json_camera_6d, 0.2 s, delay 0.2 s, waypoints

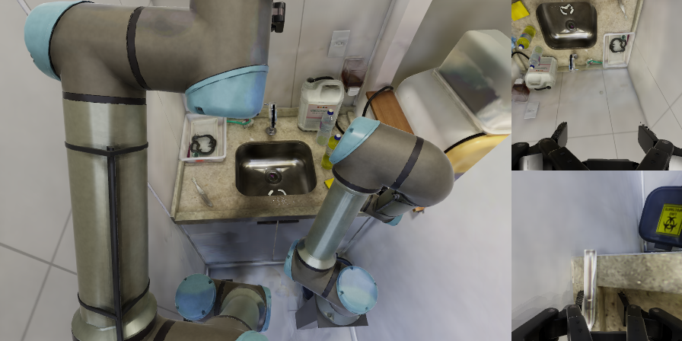R 501 120 1147, 51 48 71, -86 25 44, 43. L -33 -259 497, -7 -20 98, -100 -3 -8, 88. Camera 1062, -2 -55 -84
{"right": {"position": [0.501, 0.120, 1.147], "rotation": [-0.032, 0.839, -0.544, -0.862, 0.252, 0.440], "gripper": 0.043}, "left": {"position": [-0.033, -0.259, 0.497], "rotation": [-0.045, 0.979, 0.198, -0.996, -0.030, -0.079], "gripper": 0.088}}

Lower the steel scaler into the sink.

{"right": {"position": [0.497, 0.120, 1.145], "rotation": [-0.037, 0.839, -0.543, -0.859, 0.251, 0.446], "gripper": 0.043}, "left": {"position": [-0.032, -0.260, 0.496], "rotation": [-0.048, 0.979, 0.199, -0.996, -0.032, -0.079], "gripper": 0.088}}
